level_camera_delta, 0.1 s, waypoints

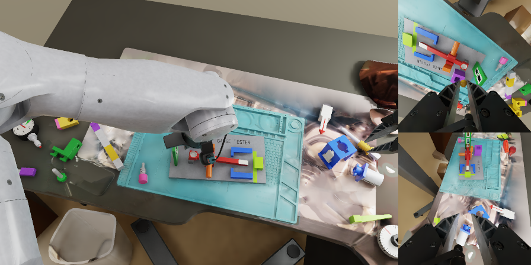R 378 620 305, -50 86 2, 5 1 100, 23. L -14 661 339, -8 97 25, -94 1 -34, 12. Camera 790, 0 88 48, 100 0 0

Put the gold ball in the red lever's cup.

R500501500500500500501 L499524499500500500488
